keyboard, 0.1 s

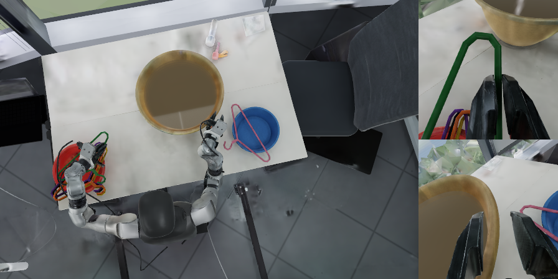R 37 1263 366, 30 29 91, 85 36 -39, 26. L -432 1243 234, 44 50 75, 86 1 -51, 7. Camera 1478, 0 98 20, 100 0 0

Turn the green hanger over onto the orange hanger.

R> d10 f8 s6 k2 e3 l1 L> a6 f9 s1 k2 q1 j1 x7
